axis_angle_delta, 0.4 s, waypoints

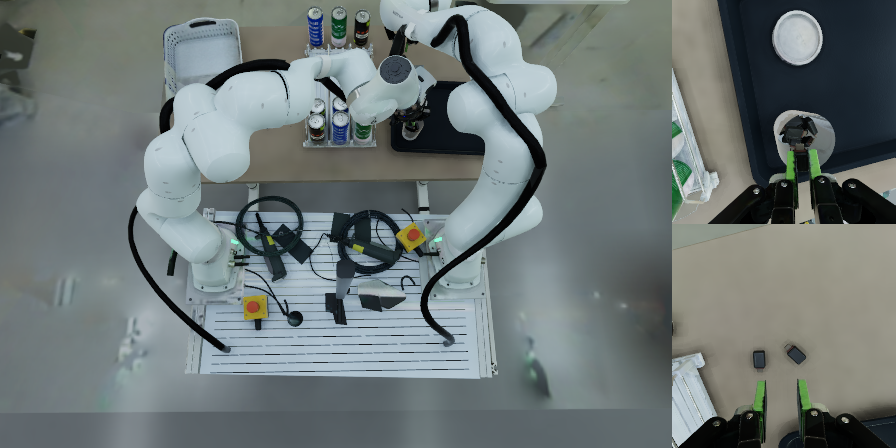R 650 -230 72, 0 0 -100, -23 -97 0, 27. L 351 -234 101, 16 -28 -95, -14 -95 26, 14. Camera -242 6 1151, 24 0 -97, -1 -100 0

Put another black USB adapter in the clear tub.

right position: 0.0 0.0 0.0; gripper: 2.7
left position: 0.1 -0.1 -0.7; rotation: -0.86 0.49 0.16 0.3; gripper: 2.9
